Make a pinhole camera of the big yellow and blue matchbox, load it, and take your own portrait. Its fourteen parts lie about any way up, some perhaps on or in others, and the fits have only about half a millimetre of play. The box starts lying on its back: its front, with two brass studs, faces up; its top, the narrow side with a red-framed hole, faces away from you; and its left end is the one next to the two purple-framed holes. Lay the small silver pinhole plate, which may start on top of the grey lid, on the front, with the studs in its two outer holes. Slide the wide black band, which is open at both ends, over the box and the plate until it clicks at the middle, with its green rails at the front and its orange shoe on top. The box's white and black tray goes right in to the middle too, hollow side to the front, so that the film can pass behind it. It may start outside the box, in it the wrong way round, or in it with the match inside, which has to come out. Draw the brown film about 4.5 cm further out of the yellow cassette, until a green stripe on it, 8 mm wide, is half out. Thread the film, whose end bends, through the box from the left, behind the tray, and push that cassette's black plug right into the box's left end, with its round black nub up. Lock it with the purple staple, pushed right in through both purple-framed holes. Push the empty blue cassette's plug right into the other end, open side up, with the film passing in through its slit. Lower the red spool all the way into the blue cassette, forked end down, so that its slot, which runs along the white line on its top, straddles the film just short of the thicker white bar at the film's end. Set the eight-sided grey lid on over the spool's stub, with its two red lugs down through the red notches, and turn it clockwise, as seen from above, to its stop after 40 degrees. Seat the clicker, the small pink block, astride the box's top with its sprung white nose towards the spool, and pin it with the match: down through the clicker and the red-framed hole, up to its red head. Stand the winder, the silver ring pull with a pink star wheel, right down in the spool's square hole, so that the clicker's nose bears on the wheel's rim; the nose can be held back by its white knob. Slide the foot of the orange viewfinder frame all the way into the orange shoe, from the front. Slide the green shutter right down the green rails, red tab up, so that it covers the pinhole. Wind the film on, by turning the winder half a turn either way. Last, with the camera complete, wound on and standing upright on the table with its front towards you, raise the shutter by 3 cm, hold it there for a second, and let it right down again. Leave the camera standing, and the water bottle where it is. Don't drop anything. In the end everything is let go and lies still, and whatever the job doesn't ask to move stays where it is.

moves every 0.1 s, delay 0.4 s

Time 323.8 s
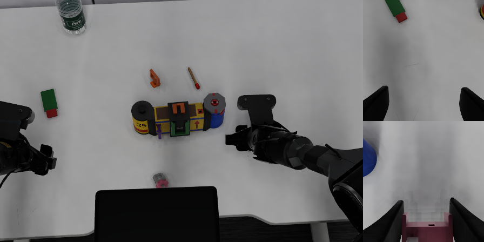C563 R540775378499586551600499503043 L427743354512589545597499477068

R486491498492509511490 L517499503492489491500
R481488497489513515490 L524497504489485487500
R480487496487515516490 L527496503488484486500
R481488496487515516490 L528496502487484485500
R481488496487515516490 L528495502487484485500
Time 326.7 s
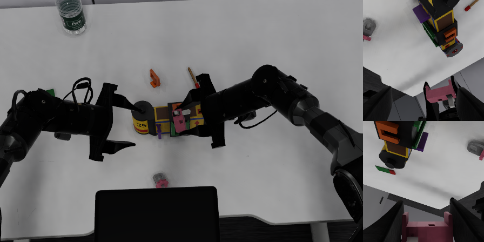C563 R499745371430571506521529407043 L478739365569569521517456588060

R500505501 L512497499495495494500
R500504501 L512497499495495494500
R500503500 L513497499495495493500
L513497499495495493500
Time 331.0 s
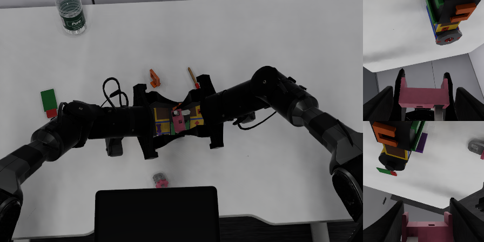C563 R499746371430571506519527406043 L498743370578555529483474595046

L500500499500500500490
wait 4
R500500500500500500514
R500500500500500500510
R500500500500500500506
hold
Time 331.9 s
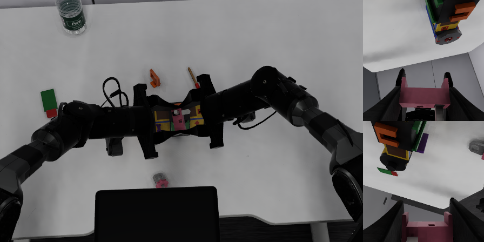C563 R499746372430571507518527406043 L498743370579555529483474595044

hold
hold
R508492499
R516485498
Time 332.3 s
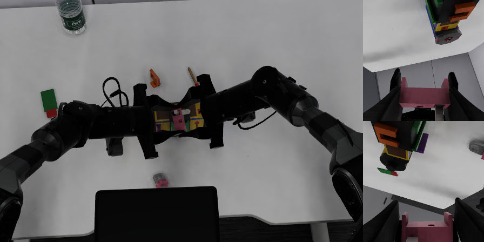C563 R499746372430571507518527405053 L498743370579555529483474595044

R523478496
R527475495
R519482496
R511490497
R506494499
R504495500
R504495500
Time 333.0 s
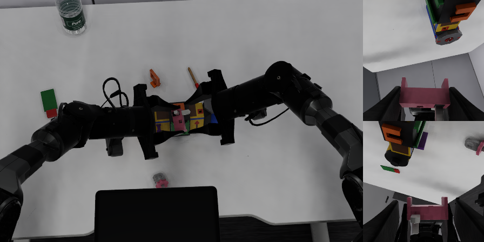C563 R505740371429570507517526405053 L498743370578555529483474595044

R504495501
R503496501
R502497501
hold
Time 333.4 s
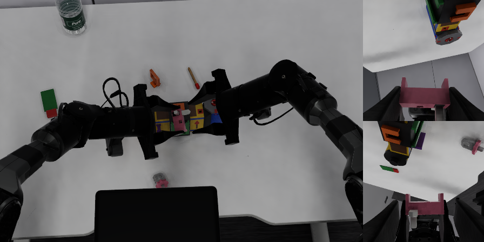C563 R506740370430571506518526405053 L498743370578555529483474595044

hold
hold
hold
R509501498504495496500 L506509511495501504490
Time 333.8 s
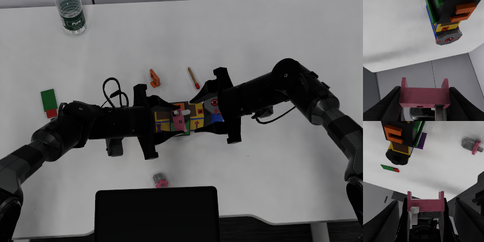C563 R506739371430571507518527405053 L498743370578555529483474595044

R518502496508490491500 L512518521490501509490
R515501496507491492500 L511516519491500508490
R518502496509489491500 L512520519490501510490
R520502495510487491500 L516523522488502511490
R516502496508490493500 L513518517490502508490
R518502496509488492500 L512520517489502509490
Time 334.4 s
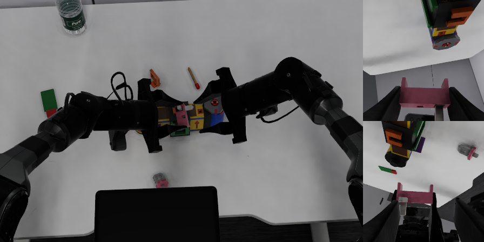C563 R510739370434575506526530408053 L500746375575561525484480597044

R521503495510487490500 L514523520488502511490
R517503496508489492500 L511518515490501509490
R518503496509488492505 L508521511491501508490
R521503495510487491505 L507523510492502507490
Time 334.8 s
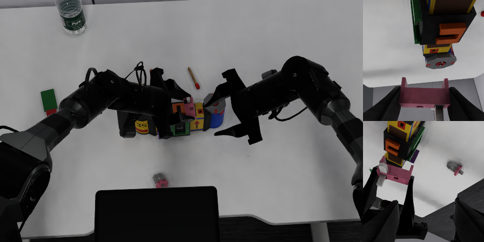C563 R516739369439579506538536415053 L504752382569570518486488598044

R525504493512484488500 L506518508494501505490
R528505492512483487500 L502512503496501504490
R529507491512483486500 L500505499
R529507492511483487500 L500502499
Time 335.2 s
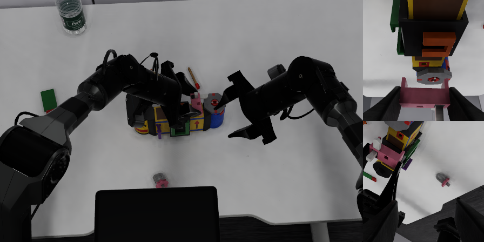C563 R522739368445583507552541425057 L508758388564577510488497599044

R529507492511483487500 L500502499
R529507492511482487500 L500502500
R528507492512482486506 L500502500
R528506492512482486506 L500502500
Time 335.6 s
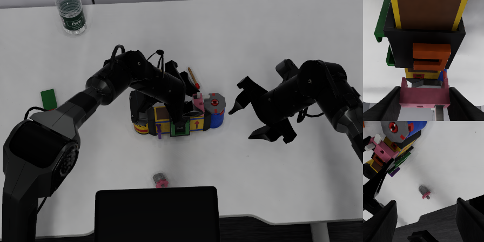C563 R530739367454588511567543439057 L509760389562578508487500599044

R528506493512483486500
R529506494512483487500
R529506495512483487500
R528505497513483487500
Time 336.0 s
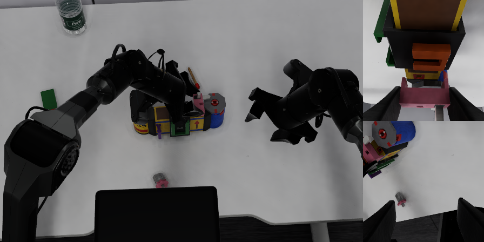C563 R540740364464592516584539462062 L509761389561579507488500599044

R527504497514483487500
R527504498514483487500
R527504498514483487505
R528504498514482487505
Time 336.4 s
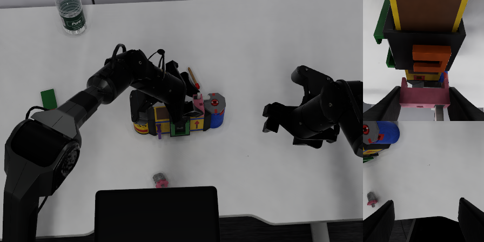C563 R550741362473594522593531482062 L509761389561579507489500599044

R526503499513483487500
R522503500512485489500
R518503500510488491500
R511503501507492494500
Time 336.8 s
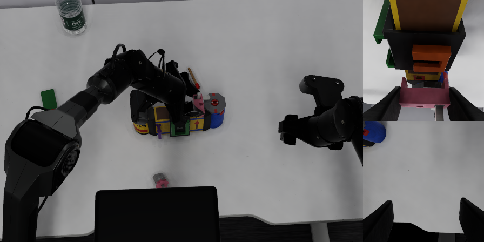C563 R558741360479593530598522501065 L509761389561579507489500599044

R509502502506493495500
R509502502505494495500
R510502502506493495500
R509502502506493495500
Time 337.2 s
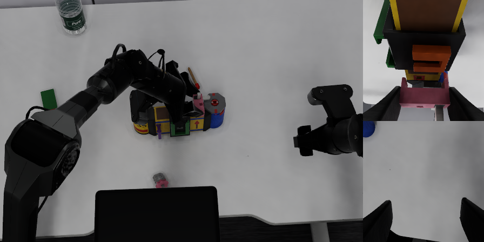C563 R565742359484591538598510518066 L509761389561579507489500599044

R509502502506493495500
R508502502505494495500
R505502502504496497500
R501502503503498499500
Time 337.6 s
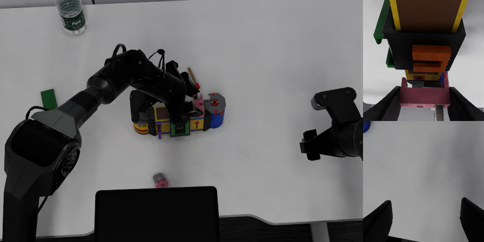C563 R569742359486590541597504525066 L509761389561579507489500599044

R500502503
R499502503
R499501503
R499501504
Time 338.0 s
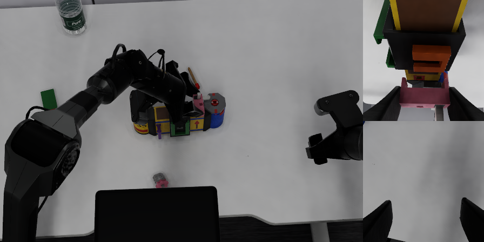C563 R571742358487589544596500529066 L509761389561579507489500599044

R499501503
R499501502
hold
hold
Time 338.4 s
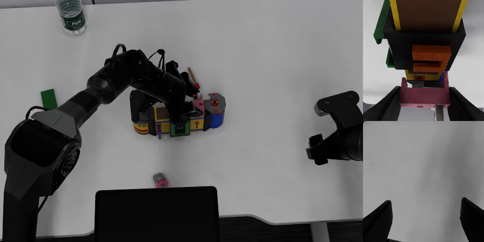C563 R571742359487589544596499529066 L509761389561579507489500599044

hold
L500502499
L500503498500501499490
L500503498
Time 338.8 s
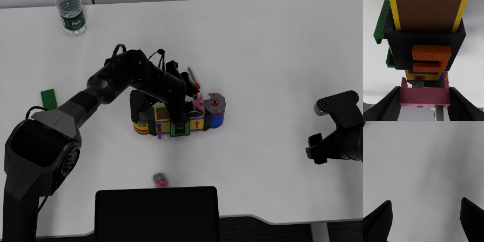C563 R571742359487588545596499530066 L509761389561579507489500599044

L500503498
L499503498
L499503499
L499502500
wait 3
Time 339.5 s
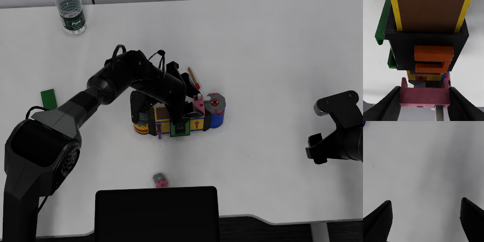C563 R571742359487588545596499530066 L509761388562579506490501599044

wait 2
L499502501
L498504502501500501490
L499506501
L500507501
L500508502
L499511502
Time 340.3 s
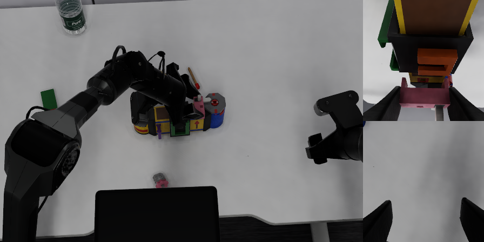C563 R571742359487588545596499530066 L509762388562578505490501599044

L499510502
L498509500
L499505500
hold
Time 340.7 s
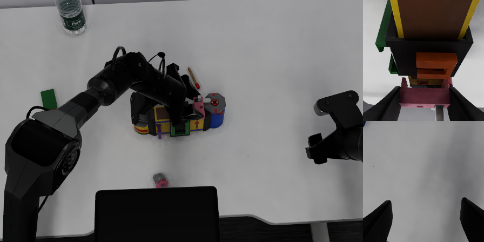C563 R571742359487588545596499530066 L509763388562578506490500600044

hold
hold
hold
hold
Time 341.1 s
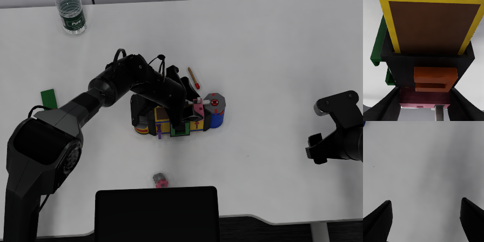C563 R571742359487588545596499530066 L509765388561579506490500599044

hold
hold
L499501500500500500514
L499501500500500500509
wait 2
L501497501
L501498501
L495489500
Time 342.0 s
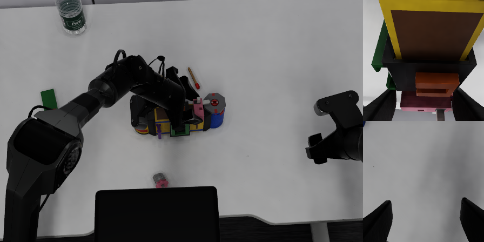C563 R571742359487588545596499530066 L508766388561579506490501600053

L490480500
L486473499
L483468498
L487476497
L493486497
L497492497
L498494497
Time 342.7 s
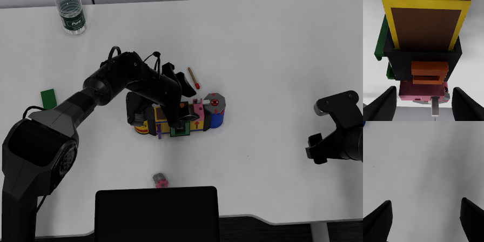C563 R571742359487588545596499530066 L505760389562579507489500599053

L499494497
L499494498
L499495498
L499496499
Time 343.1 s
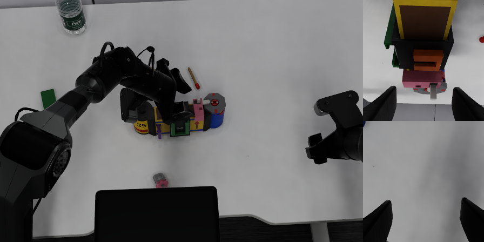C563 R571742359487588545596499530066 L504758388561579507490500599053

L500497500
hold
hold
hold
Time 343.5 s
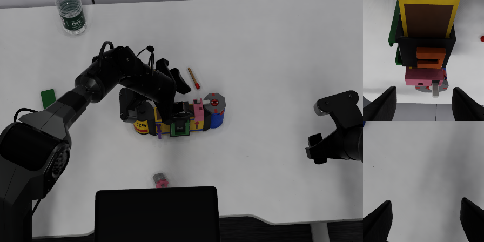C563 R571742359487588545596499530066 L503757387561579506490500600053

R495496514499499500494 L493499498503504502500
R491493528498499500494 L486498495505508504500
R488488538 L480498492507512506500
R485489541499499500490 L478501490508513507500
R484491542499499499490 L477502488508514508500
R482493542499499499494 L478502488507514508500
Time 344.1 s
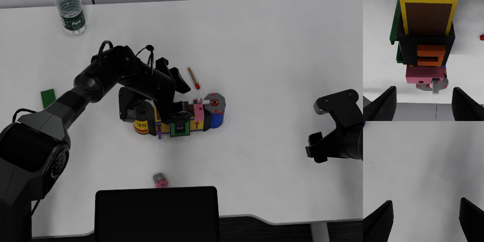C563 R570742361486588545595500530063 L503756387561579506492499600053

R480496541500499499490 L478502488507514508500
R478498539500499499490 L477502489507514508500
R477500538500499499495 L477502489508514507500
R476502538500499499491 L477502489508514507504
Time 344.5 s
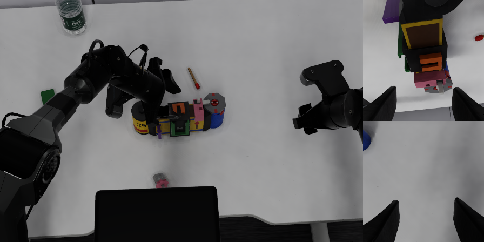C563 R564740374485590541595502531052 L496754385556583506505490599053

R474503537500499499491 L477502489508514508500
R473504536500499499495 L478502489507514508500
R471506534501499499491 L478502489507514508500
R470509532501499498491 L478502489507514507500
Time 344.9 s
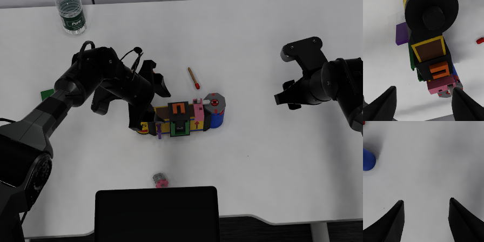C563 R556742388485591538595503532039 L488753382549587505523481595054

R470510530500499498495 L477502489507514507500
R469511529501499499491 L477501489508514507500
R468512527501499499492 L477501489508514508500
R467513525 L478501489508514508500
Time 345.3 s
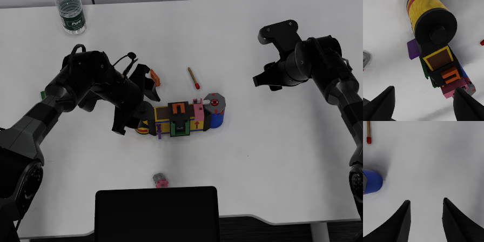C563 R546746398485592536594503533027 L482752379543590506538476589056

R466515524501499499494 L478502490508514508500
R466516522501499499494 L478502490507514508500
R466516521 L478502491507514507500
R465517518502499499500 L477501491507514507506
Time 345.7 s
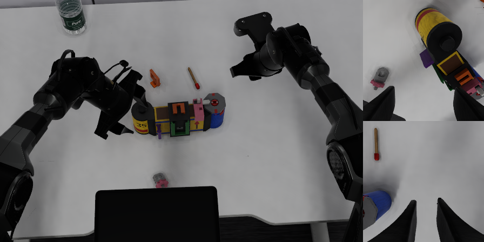C563 R535752406485593534594502534019 L475750375537593509553471580056

R465518517 L477501490508514508506
R464518516502499499500 L478501490508514508500
R464519514 L478501490508514508500
R464520512502499499500 L478501491508514507500
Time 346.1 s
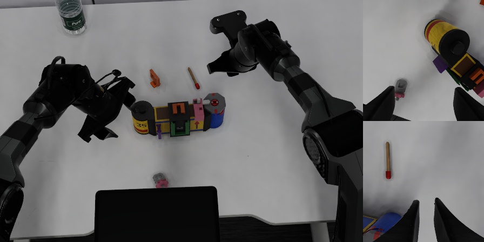C563 R524760412486593533594502535014 L468749372531594511566470569058

R465521510 L478501492508514507500
R476512507 L475500492510516508500
R487502505 L472499492512518509500
R494494503 L470499491513520510500
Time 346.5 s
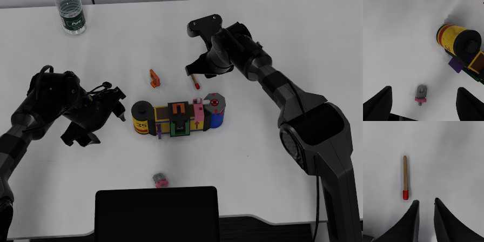C563 R513769416486594533593501536014 L461748368525596515578471556061

R498491505 L469499491513520511500
R498492504 L469498491513520511505
R498492503 L469498492513521511505
R499494502 L470498492513521510500
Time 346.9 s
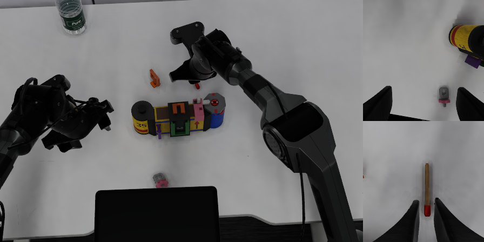C563 R507774416487594532593501537014 L452747364520596520589473538061

R499496501 L470498491513521510500
R499496500 L472498492513519510500
R499497500 L476498493511517509500
L481499495509515507500
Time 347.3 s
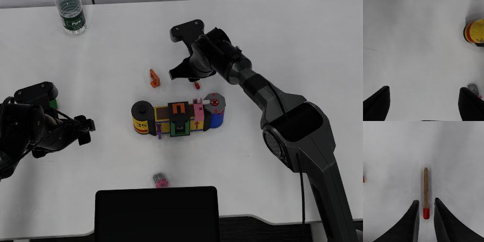C563 R507773417487593534593500536014 L442745360515595529597480514066

R500498499 L489500498506510504500
L492501499506508503505
L493501499505506502505
L493501499505506502500
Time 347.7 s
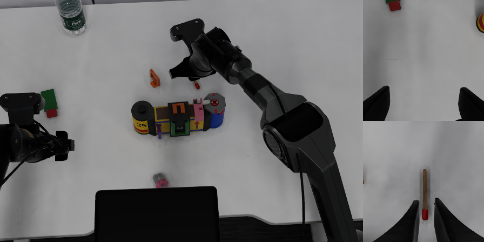C563 R507773418487593534593500536014 L433744356511592537599491493066

L493500500505506502500
L494500500505506502500
L494501500504506502500
L494501500504505502500
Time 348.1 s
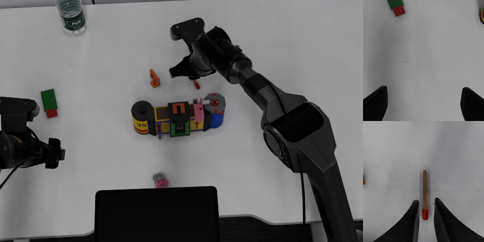C563 R507772418487593535593500536014 L430743355511591540599495485070

L497502500503504501500
L499502501
L501502502
L501502502
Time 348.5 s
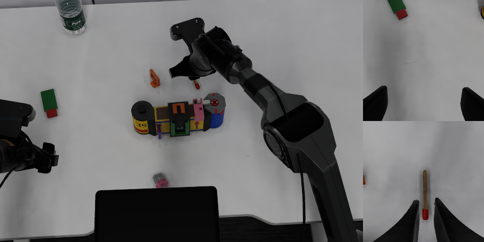C563 R507772418487593535593500536014 L428743354511590543598498479070

L501502502
L501502502
L501502502
L501502502
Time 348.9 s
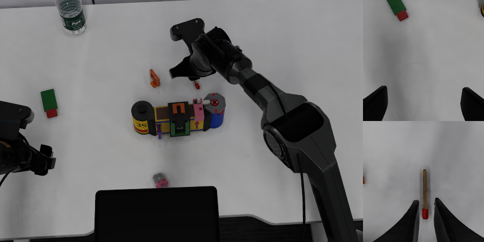C563 R507772417487593534593500536014 L427742354511589544597499477070

L500501501
hold
hold
hold
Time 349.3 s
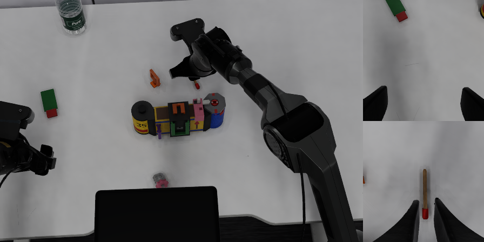C563 R507772417487593534593500536014 L427743354512589545597499477070

R499508503500499500500
R498515505
R498516505501498500500
R497518506
R497517506
R497516505
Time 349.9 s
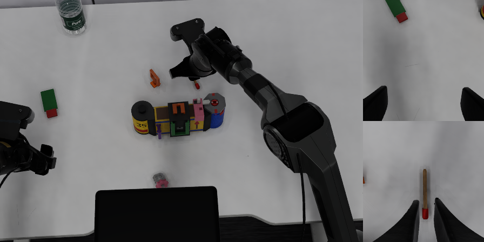C563 R507773418487593534593500536014 L427743354512589545597499477070

R498514505
R498513505
R498512505
R497511506
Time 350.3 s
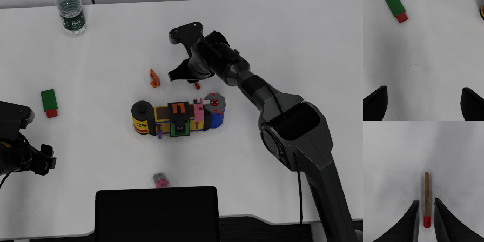C563 R506777418486593534593500537014 L427743354512589545597499477070

R497510506
R498507505
R498503505
R498502505
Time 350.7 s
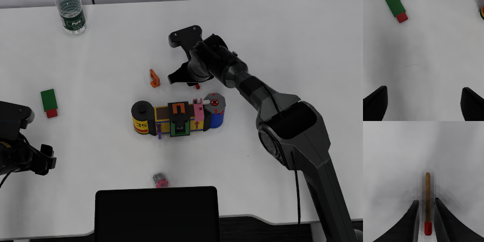C563 R506781419487593534593500537014 L427743354512589545597499477070

R498502504
R498502504
R499501503
R499500502
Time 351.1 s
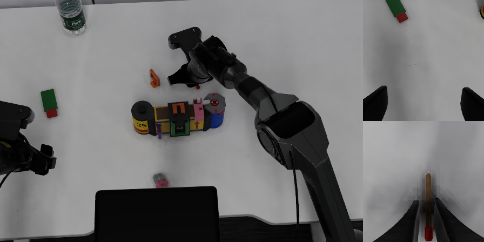C563 R506782419487593534593500537014 L427743354512589545597499477070

hold
R500500501501499500486
R500500501501499500486
hold
R501501499
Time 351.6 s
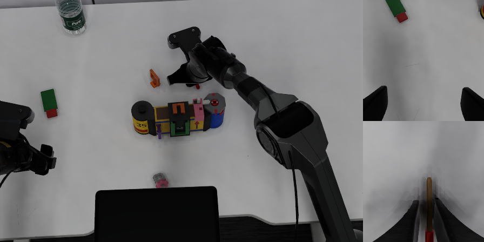C563 R505783420486593535593500537014 L427743354512589545597499477070

R501502498
R501494498
R501486498
R501480498
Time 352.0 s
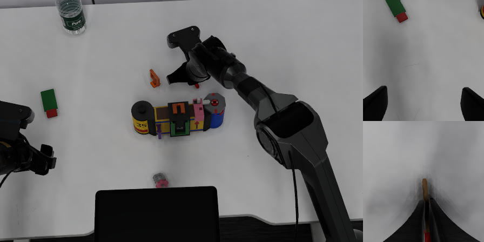C563 R505782420486592536592500538004 L427743354512589545597499477070

R501474498
R501478499
R500485499
R500491498
R500494498
R500494498
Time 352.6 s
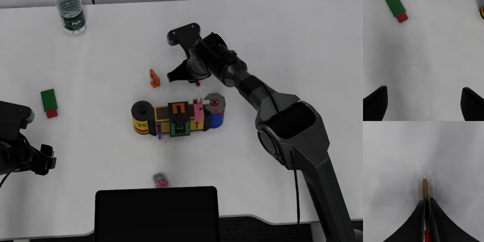C563 R505778420486592536592499539004 L427743354512589545597499477070

R500494498
R500494499
R499496500
R499498500
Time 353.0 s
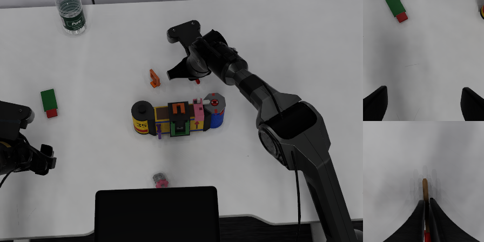C563 R505777420486592536592499539004 L427743354512589545597499477070

hold
hold
hold
R500493495496504503496 L515498501502501499492
